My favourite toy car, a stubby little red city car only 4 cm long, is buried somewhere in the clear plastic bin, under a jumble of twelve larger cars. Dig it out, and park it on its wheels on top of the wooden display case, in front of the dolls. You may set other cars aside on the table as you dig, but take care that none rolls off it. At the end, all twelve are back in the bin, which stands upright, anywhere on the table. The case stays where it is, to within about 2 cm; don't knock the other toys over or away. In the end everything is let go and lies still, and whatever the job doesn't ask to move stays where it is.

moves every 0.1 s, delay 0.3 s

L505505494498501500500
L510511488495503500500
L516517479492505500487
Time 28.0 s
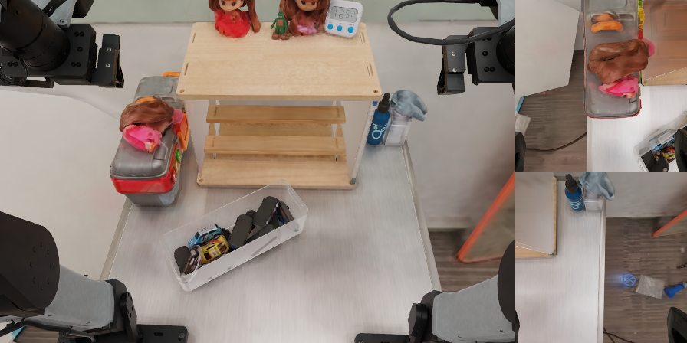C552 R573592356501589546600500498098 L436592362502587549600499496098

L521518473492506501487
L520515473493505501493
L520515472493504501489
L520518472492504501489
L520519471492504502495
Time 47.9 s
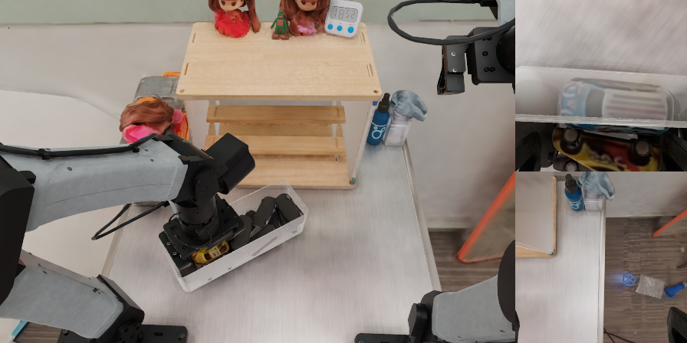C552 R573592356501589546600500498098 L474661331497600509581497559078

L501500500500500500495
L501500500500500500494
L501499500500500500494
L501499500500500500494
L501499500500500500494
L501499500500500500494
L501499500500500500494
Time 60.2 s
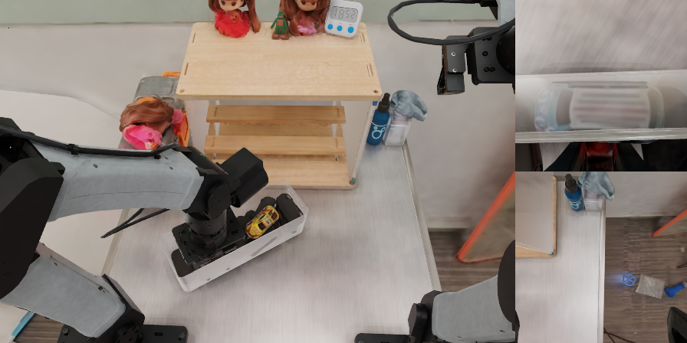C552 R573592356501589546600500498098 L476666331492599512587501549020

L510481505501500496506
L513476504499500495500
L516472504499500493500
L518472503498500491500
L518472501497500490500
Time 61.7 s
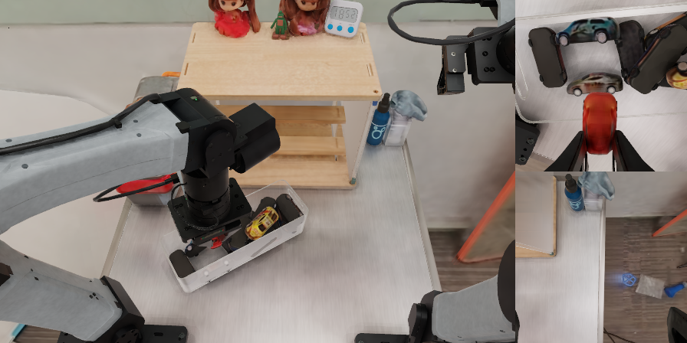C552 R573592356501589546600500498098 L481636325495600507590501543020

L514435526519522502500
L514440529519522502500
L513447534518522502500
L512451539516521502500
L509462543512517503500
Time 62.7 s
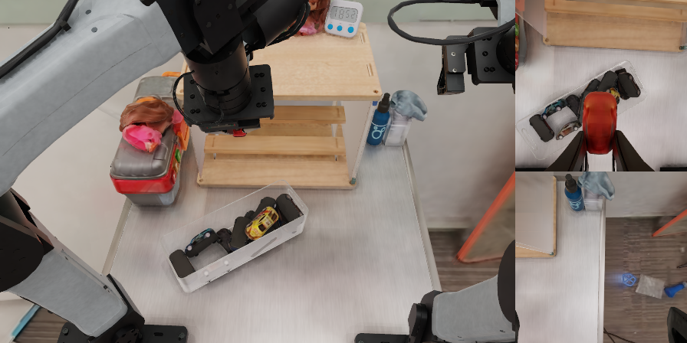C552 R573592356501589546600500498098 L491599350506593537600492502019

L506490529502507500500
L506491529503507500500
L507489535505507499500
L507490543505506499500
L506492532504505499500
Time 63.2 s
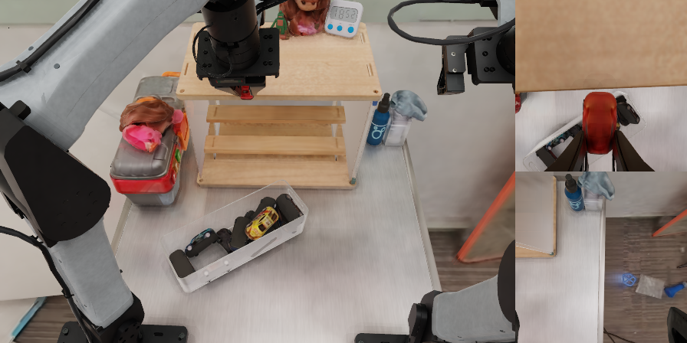C552 R573592356501589546600500498098 L493599364507593536600494496019

L507493530504505499500
L507490530505505498500
L506491532505504499500
L504494523504503500500
L503500515501504500500
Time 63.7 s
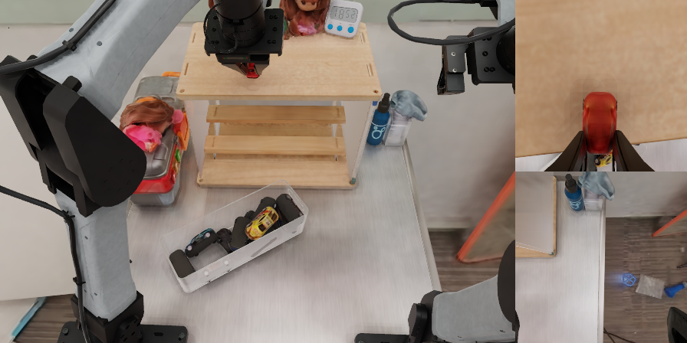C552 R573592356501589546600500498098 L496598379510592538599493490019

L502502510500504500500
L501503510499503499500
L501504507499502500500
L501503505
L500502502500501500500
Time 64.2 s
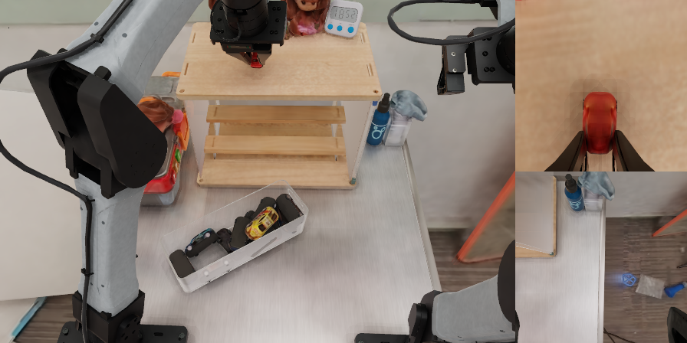C552 R573592356501589546600500498098 L496601385510592537599495487019

L500504501499501500500
L499505501499501501500
L499504502
L499502502
L499501502
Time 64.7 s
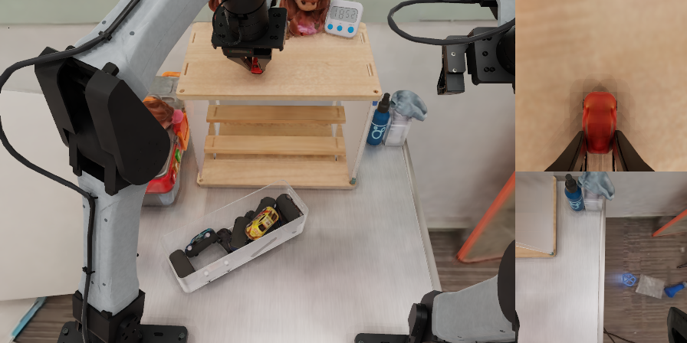C552 R573592356501589546600500498098 L496604385509594533599495486019

L499501502
L499501502
L499501502
L499501502
L499501502
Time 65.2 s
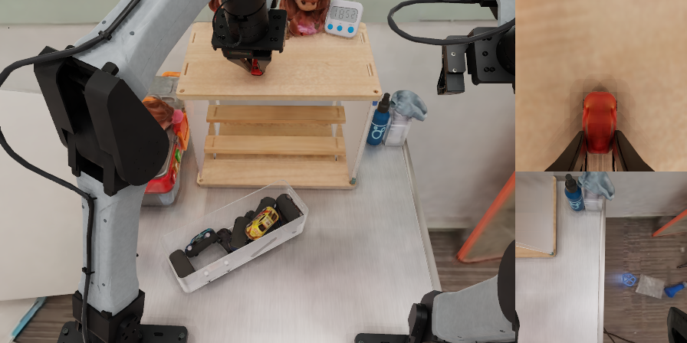C552 R573592356501589546600500498098 L496604385510594533599495485019

L499501502
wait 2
L500501501499500500524
L500501501499500500524
L501501501500500500513
L502498499
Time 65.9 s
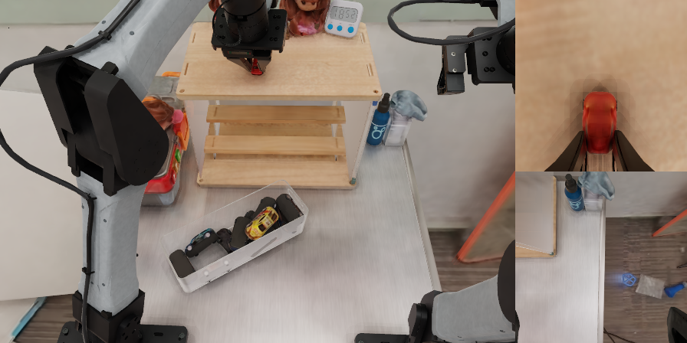C552 R573592356501589546600500498098 L496604385510594534599495485029

L501497499
L501497499
L501487496503500499500
L500476493506500498500
L496472484508500498500
L493469477509500498500
L492470475508499498500
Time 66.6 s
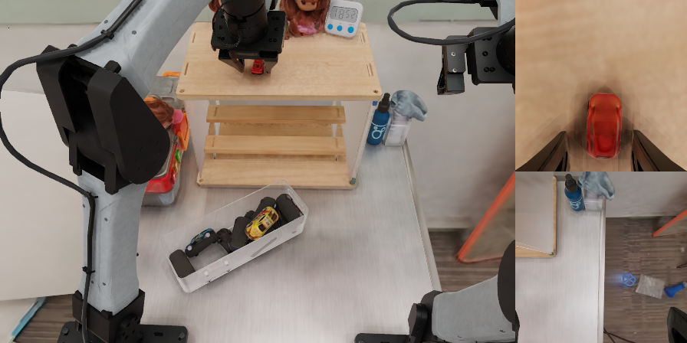C552 R573592356501589546600500498098 L496605385509594532599496485042

L493475477507499498500
L493484480505498499500
L494490482504498500500
L495489484504498499500
L495488486505498499500
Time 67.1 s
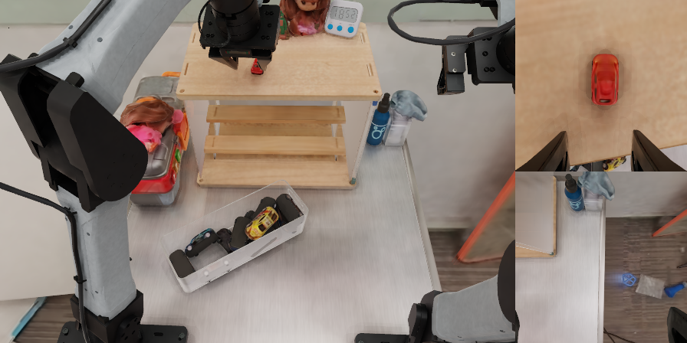C552 R573592356501589546600500498098 L494599378511592537599495484042

L495487487505498499500
L495488488505498499500
L495489488504498499500
L496489489504498499500
L497489491504498499500
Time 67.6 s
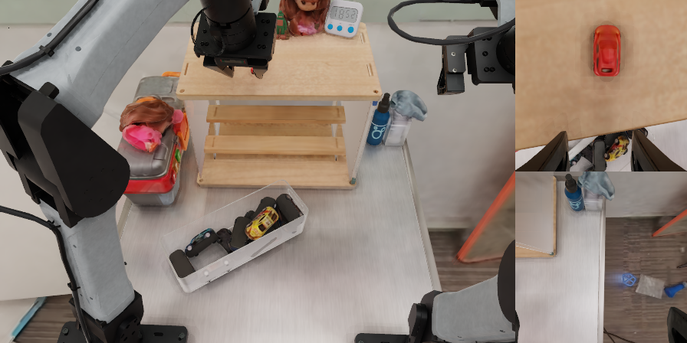C552 R573592356501589546600500498098 L492598373511592537599495483042

L497490493504498499500
L497491495504498499500
L497491496504498499500
L498491496504498499500
L498490496504498499500
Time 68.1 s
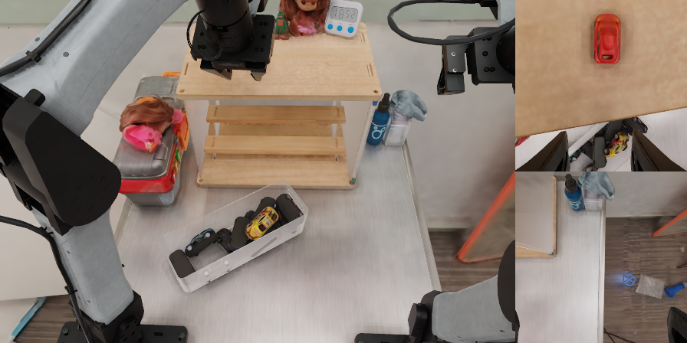C552 R573592356501589546600500498098 L492598371511592538599495484042

L498491497503498499500
L498495499
hold
hold
hold
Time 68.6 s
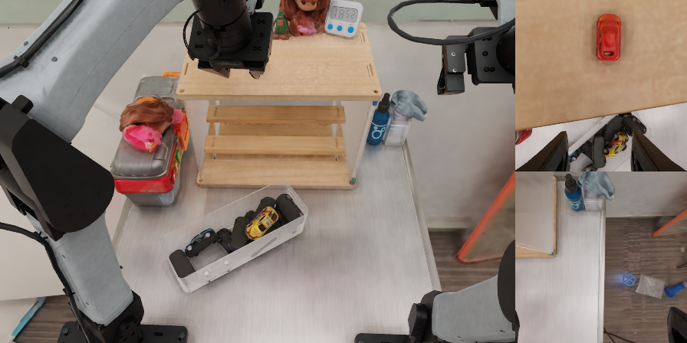C552 R573592356501589546600500498098 L491595370511591541599495485042

hold
hold
hold
hold
hold
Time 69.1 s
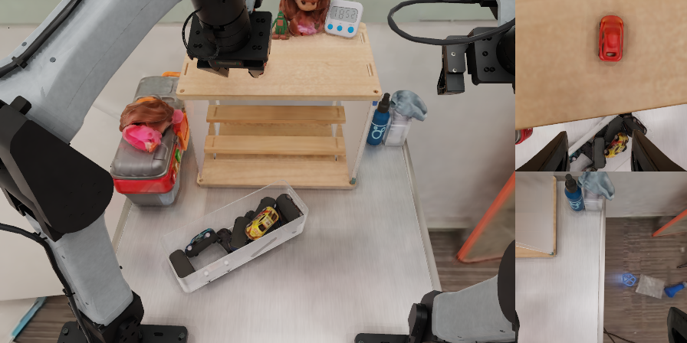C552 R573592356501589546600500498098 L491595370511591541599495486042

hold
hold
hold
hold
hold
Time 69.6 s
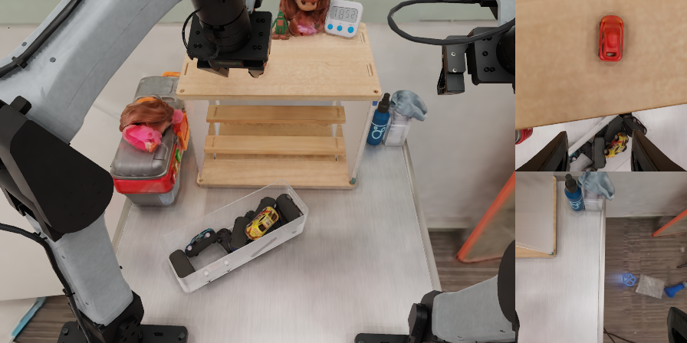C552 R573592356501589546600500498098 L491595370511591541599495486042

hold
hold
hold
hold
hold
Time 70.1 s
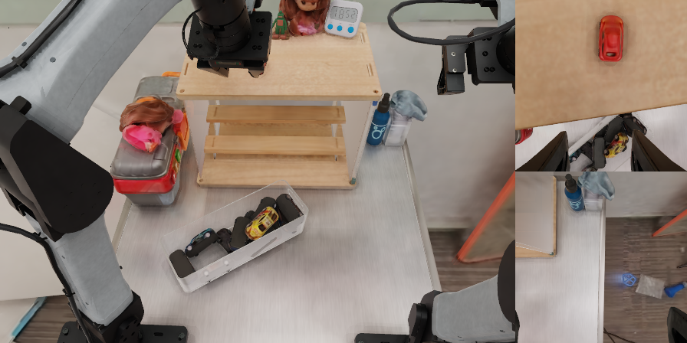C552 R573592356501589546600500498098 L491595370511591541599495486042

done
